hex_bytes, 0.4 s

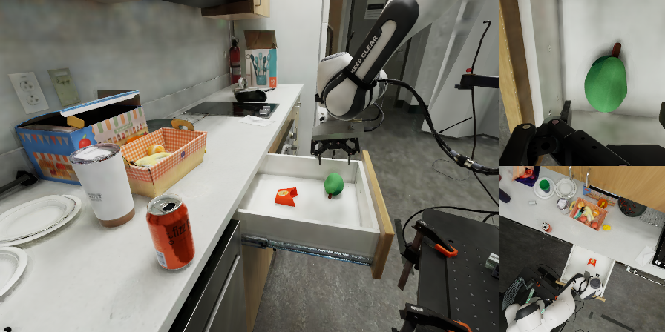R 275 386 740, 16 98 8, -95 13 27, 88. Camera 543, -2 46 89, 100 4 0

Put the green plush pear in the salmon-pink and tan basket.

7EB8148417FB803825000
